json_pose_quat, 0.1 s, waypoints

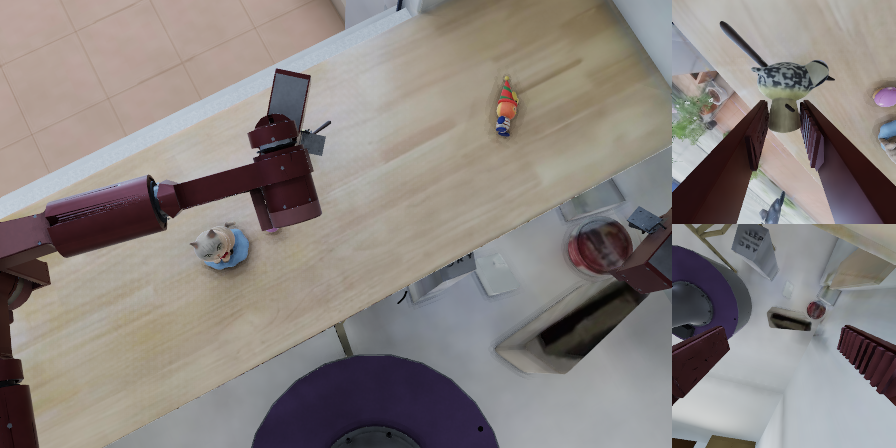R 317 -417 82, 0 1 -100, 63 -78 -1, 92. L 544 74 113, 31 -1 -95, -90 32 -29, 25. Camera 224 45 1044, 19 -3 -98, -13 -99 0
{"right": {"position": [0.317, -0.417, 0.082], "rotation": [0.003, -0.942, -0.335, 0.000], "gripper": 0.092}, "left": {"position": [0.544, 0.074, 0.113], "rotation": [0.122, -0.574, 0.804, -0.095], "gripper": 0.025}}

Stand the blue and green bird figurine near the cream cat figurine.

{"left": {"position": [0.540, 0.160, 0.108], "rotation": [0.006, -0.673, 0.733, -0.097], "gripper": 0.013}}
